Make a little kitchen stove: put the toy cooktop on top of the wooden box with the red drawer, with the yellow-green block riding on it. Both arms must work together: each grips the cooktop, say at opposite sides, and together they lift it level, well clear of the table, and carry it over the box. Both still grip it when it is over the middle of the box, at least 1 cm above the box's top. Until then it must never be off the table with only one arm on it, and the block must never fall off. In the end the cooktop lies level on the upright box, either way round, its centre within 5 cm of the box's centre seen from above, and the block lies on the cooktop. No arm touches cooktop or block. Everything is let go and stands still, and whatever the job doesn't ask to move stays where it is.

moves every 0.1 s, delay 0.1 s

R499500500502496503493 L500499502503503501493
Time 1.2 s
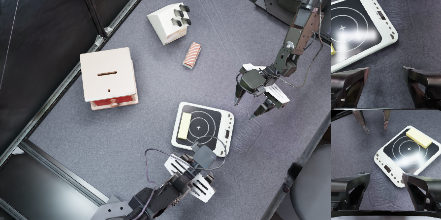C577 R559764312454571446559478422055 L532783277546581535428511568054

R498500499503492506493 L501498503506506501493
R496501500505487509500 L502497505509509502495
R493502502506485511500 L502496506511511502500
R490503504507485512500 L500497506512512503500
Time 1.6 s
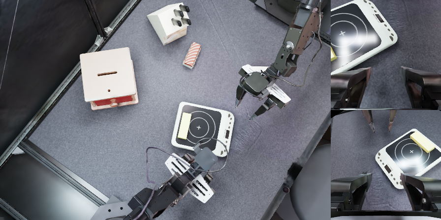C577 R559765311456570444571489430048 L532783278548579538434504575047

R489504506507485512500 L499497506513511503500
R488504507507485512500 L498497506513511503500
R488506509508485512500 L497497505513511503500
R486507511508485512500 L497496504513511504500
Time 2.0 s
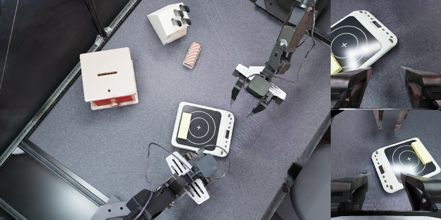C577 R556767313457569442584507446048 L531783279550575542445490583047

R486508511508485512500 L496496504514511504500
R485508512508486512500 L495495504514511504500
R484508513508486512500 L495496504514510504500
R484510515509486512500 L494497503513509505500
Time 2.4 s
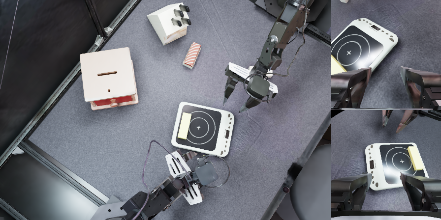C577 R551770317457568441590526465048 L530782281553571547459473587047

R483511516509486512500 L494497503513509505500
R483512515509486512500 L493497503513508505500
R483512516509485512500 L493498503513508505500
R485512515509485512500 L492498503512508506500
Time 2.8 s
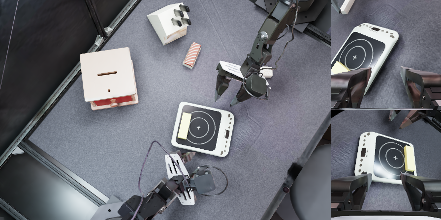C577 R546774322458569441589543487048 L527782281554567551472456586047

R485512515509485511500 L491499504512508506500
R486513513508485511500 L491500504513508507500
R485512513507486511500 L492500504513508507500
R487511511507486511500 L491502503512508508500
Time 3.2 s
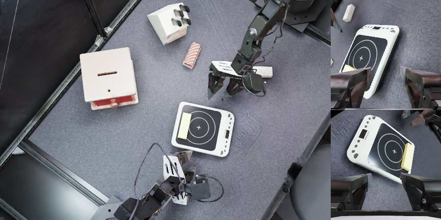C577 R541778326460570440581557512048 L524782283554563556486442580047

R488511509506487510500 L491504503511507509500
R491510507505486509500 L490505503511507510500
R492510506505486509500 L492505503511508509500
R493509503505485510500 L492505504510507509500
